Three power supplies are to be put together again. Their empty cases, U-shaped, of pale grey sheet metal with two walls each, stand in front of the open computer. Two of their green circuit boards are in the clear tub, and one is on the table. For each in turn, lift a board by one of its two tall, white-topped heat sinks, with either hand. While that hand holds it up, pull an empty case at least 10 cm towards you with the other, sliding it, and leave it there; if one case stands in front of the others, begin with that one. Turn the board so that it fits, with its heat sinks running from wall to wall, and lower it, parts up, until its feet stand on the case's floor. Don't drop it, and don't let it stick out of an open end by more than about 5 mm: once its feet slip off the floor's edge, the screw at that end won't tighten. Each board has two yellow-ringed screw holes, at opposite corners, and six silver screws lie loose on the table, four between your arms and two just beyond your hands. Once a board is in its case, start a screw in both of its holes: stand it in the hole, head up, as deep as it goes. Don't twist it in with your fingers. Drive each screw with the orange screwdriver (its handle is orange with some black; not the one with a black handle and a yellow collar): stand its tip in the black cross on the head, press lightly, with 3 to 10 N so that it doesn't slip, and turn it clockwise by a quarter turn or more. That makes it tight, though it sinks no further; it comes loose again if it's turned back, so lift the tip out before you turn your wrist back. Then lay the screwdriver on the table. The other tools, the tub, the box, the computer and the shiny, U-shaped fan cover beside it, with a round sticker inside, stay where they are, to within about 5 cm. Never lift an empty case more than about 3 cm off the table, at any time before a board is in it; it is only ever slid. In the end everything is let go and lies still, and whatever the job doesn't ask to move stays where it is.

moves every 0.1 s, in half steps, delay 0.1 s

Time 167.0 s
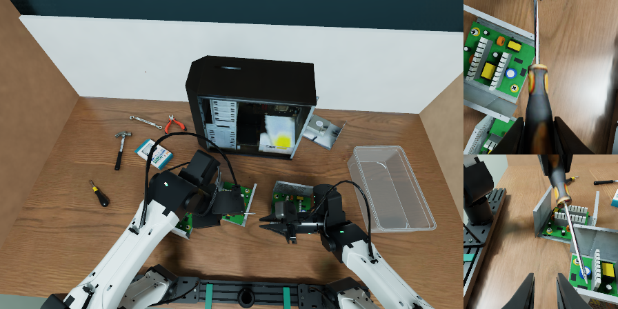C560 R518672292404528505506503600016 L491665296535594504504503400021

R498488496504496504500 L504528474490516507500
R498490498 L497522480492508504500
R498490500 L493518486494504502500
R500492500 L493518486494504502500
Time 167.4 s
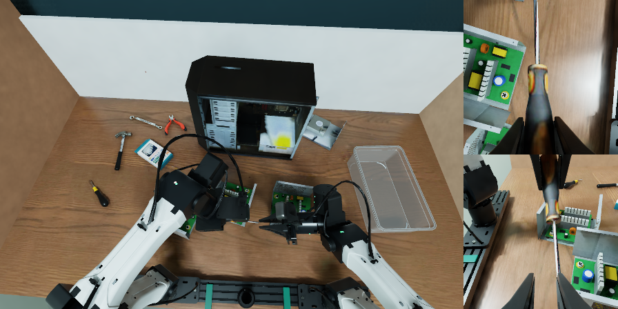C560 R517671291404527503504503600016 L493665294534594501499502400021

R500492502 L493520486494504504500
R500494502 L493520486494504504500
R500494502 L493514490494502502500
R500496502 L496508494
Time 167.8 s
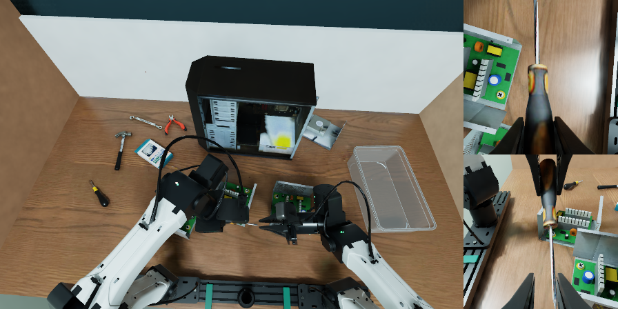C560 R517671291404527503504502600016 L492667293532595499498500400021

R500496502 L500504496
hold
hold
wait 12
R492514508494504496524
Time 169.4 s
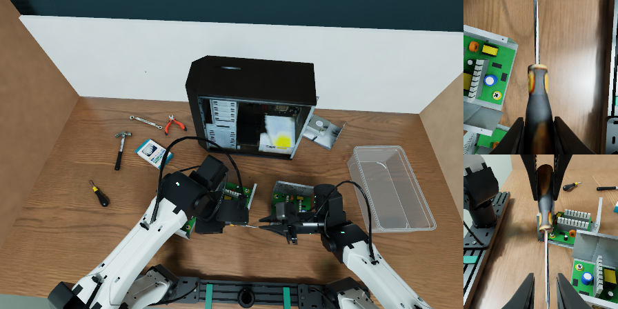C560 R517670291404526504504501600016 L492668292533595498497499400021

R487528517490510495524
R477540511486508495512
R474556502480506495500
R477566491478502495500
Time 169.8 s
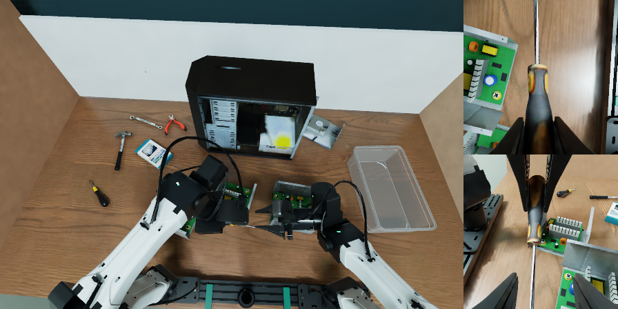C560 R513669294403524506504494600039 L492668292532595498497499400021

R483568489480502493500
R489560487484502493500
R491554486486502493500
R497546488484502493500
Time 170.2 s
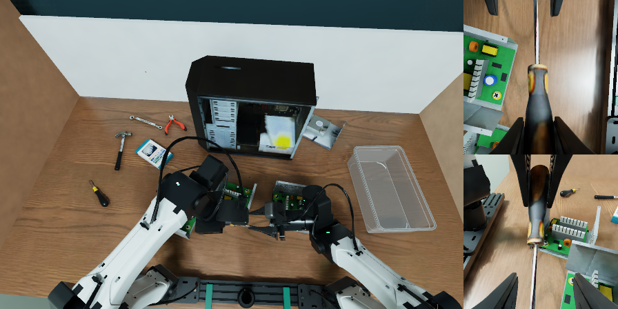C560 R510673294403524504502494600039 L492668292532595498497499400021

R503544490484504493500
R505540490484504495500
R505538490486504495500
R505538490484502493500
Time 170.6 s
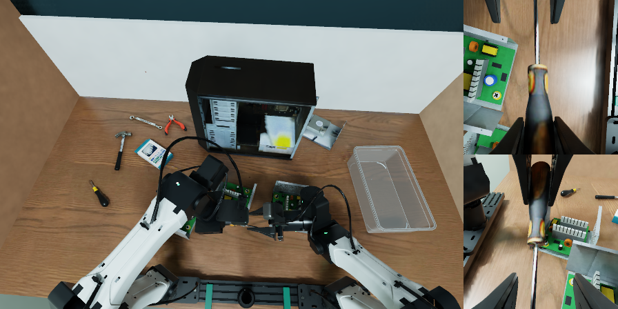C560 R509674294403524504503494600039 L492668292532595498497499400021

R505538490484502493500
R506530492488502495500
R504518494492502496500
R502508496
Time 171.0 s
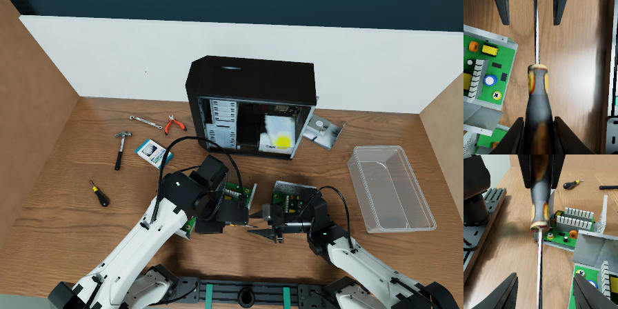C560 R510678293404526503503500600039 L492668292532595498497499400021

hold
hold
hold
hold
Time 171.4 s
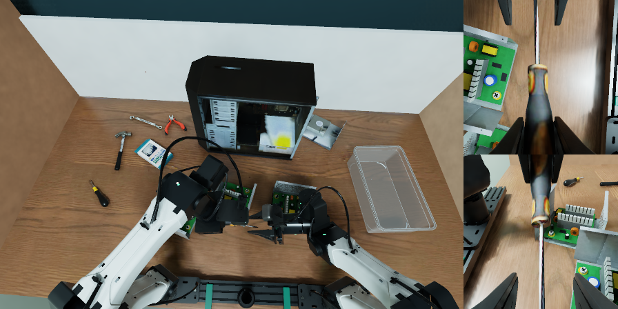C560 R510678293404527503504501600039 L492668292532595498497499400021

hold
R500500500500500500460
R500500500502500500460
R500500500502500500486
R500498502502500500493
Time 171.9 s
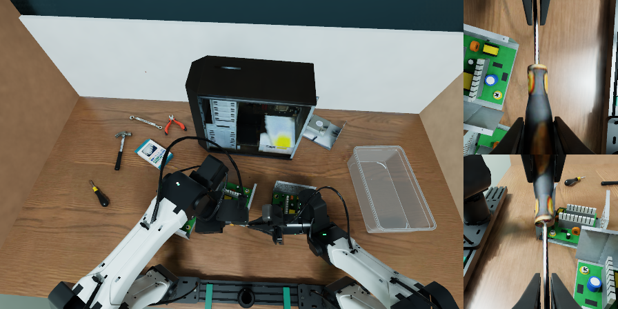C560 R510679292404527503504502600008 L492668292532595498497499400021

R500498502502500500493
R500498502502500500493
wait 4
L502498498500502498524
L504496496500504496524
R500496502 L508486496503504482513
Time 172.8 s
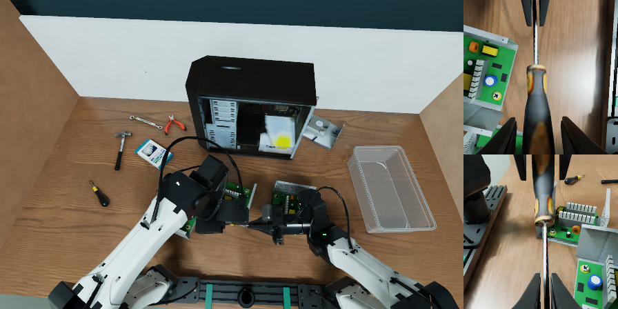C560 R510679293404528503504502600008 L493668292533594497497498400043

R498494500 L510476497508504467500
R498494500 L514478497507506449500
R498494500 L518482497504508438500
R498494500 L518490495500510430500
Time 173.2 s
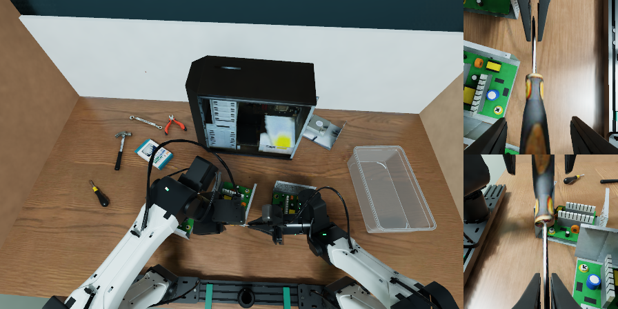C560 R510679293404528503504502600008 L494667292552585499498500400043

R498496500 L516492497500510426500
R498496500 L514488497504508430500
R500496500 L510486495506506436500
L510484491507506446500
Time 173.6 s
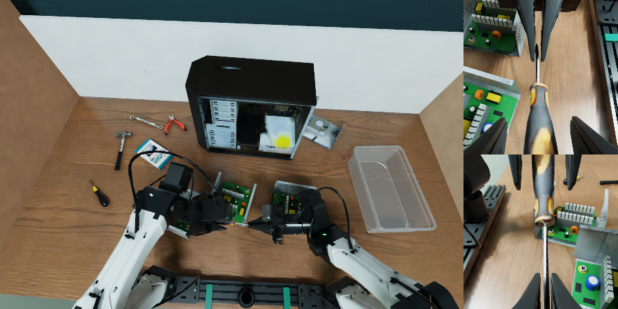C560 R510679293404527504504501600008 L494669293578563498499497400043

L509488489505506456500
L506492494504504470500
L500496500505500480500
L498496504507500490500
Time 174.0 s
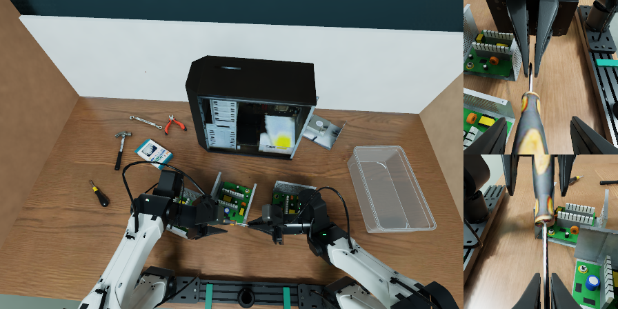C560 R510679293404527503504501600008 L495669291587549496498496400043

L498496504506500494500
L498494504506500496500
L498496504506500498500
L498498504506500498500
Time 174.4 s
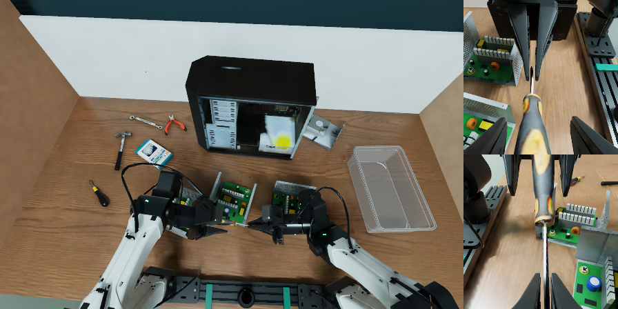C560 R510679292404527503503501600008 L495669291588547496498497400043

L498498504
L498498504
hold
hold
